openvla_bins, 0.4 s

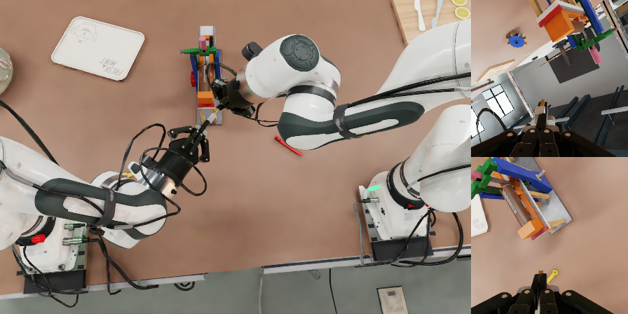R -36 -136 905, -42 12 90, 74 61 27, 5. L -79 -84 889, 52 -78 35, -74 -62 -28, 0. Camera 1088, -1 -33 -94

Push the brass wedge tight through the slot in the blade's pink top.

128 128 128 128 128 128 0 121 138 124 128 128 128 1
